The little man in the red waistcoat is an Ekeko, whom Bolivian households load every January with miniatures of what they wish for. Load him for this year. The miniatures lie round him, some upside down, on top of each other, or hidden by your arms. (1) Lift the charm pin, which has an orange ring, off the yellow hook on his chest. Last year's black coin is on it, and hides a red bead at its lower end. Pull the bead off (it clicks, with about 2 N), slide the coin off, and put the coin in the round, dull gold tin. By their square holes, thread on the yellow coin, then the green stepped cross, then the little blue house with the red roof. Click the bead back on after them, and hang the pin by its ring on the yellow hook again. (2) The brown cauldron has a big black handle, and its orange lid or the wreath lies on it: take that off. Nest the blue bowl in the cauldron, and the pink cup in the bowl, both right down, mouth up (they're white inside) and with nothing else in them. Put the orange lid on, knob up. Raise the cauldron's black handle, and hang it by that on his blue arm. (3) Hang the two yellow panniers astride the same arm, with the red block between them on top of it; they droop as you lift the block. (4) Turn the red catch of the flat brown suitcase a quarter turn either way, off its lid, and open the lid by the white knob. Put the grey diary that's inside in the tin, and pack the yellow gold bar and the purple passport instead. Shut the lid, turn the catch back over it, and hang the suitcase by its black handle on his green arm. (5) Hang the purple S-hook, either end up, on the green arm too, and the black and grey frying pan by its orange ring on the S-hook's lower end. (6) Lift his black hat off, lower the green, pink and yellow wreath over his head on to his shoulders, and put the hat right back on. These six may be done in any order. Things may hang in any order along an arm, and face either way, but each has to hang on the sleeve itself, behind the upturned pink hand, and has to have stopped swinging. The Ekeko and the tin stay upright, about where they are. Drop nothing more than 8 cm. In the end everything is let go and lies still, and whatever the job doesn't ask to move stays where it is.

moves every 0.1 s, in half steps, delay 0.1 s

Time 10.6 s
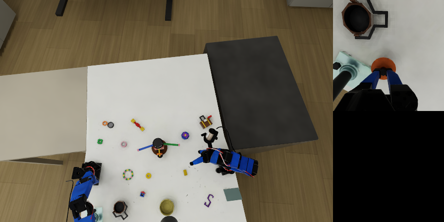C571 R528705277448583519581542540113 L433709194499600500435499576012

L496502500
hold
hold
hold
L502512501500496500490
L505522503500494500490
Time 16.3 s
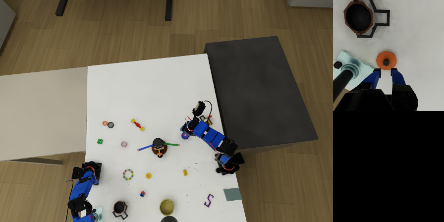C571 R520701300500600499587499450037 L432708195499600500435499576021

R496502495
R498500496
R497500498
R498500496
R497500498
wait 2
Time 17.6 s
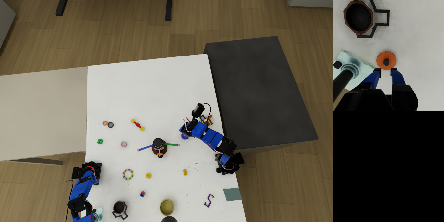C571 R519706300499600499586501450037 L432708195499600500435499576021

R501528498
R501522498
R501512498
R501510498
R500514500
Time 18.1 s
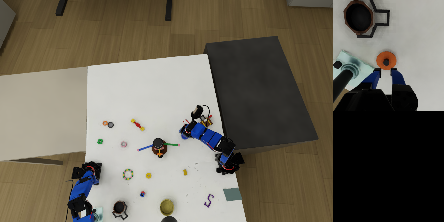C571 R519711300499600499587500450037 L432708195499600500435499576021

R500516500
R500516500
R500514500
R501508498
R501504498
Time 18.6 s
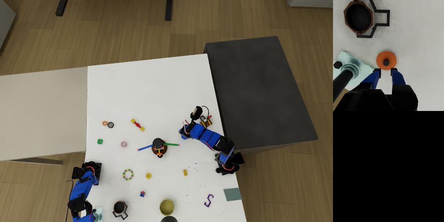C571 R519714300499600499587500450037 L432708195499600500435499576021

hold
hold
R499500506501498503491
R495498511502500504491
R495498511502502504483
R500498507502500501483
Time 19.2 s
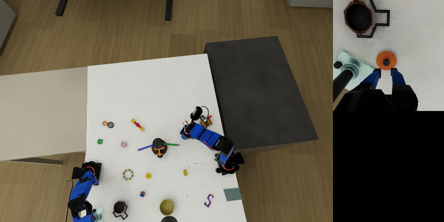C571 R519715300500600499587500450028 L432708195499600500435499576021

R500500504502500501483
R501500503500498500491
R500500504500500500491
R502486501500500500491
R504474500
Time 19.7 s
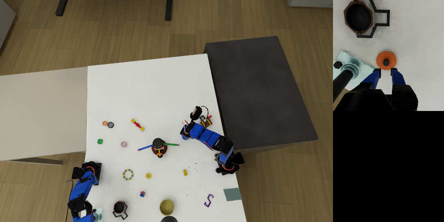C571 R519715300500600499587499450026 L432708195499600500435499576021

R501464498502498501490
R496456495502494501490
R495466497
R496476502
R497488501
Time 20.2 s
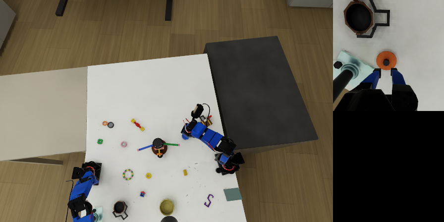C571 R519707300501600498587498451026 L432708195499600500435499576021

R497494501
R500496500
hold
hold
hold
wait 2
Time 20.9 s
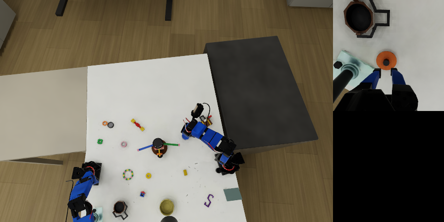C571 R519706300500600498587499451026 L432708195499600500435499576021

R508502472500492500490
R519506443502482501490
R523512432499480497490
R521512433499476497490
R518512436500470500490
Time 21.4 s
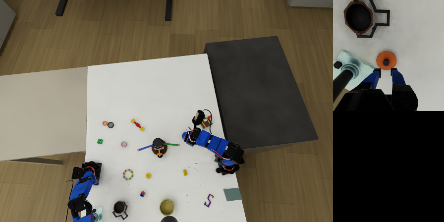C571 R521706289498600500593501464026 L432708195499600500435499576021

R514510455498480499490
R507512462498482499490
R503514462500478500490
R505514465500482500490
R501508479500490500490
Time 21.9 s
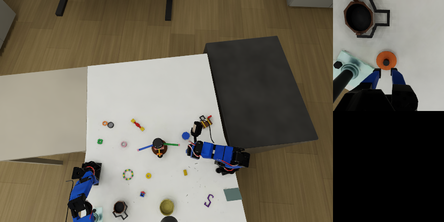C571 R523708277499600500599501487026 L432708195499600500435499576021

R502508482500492500490
R502508482500490500490
R502508485500492500490
R500508486500494500490
R500508486500494500490
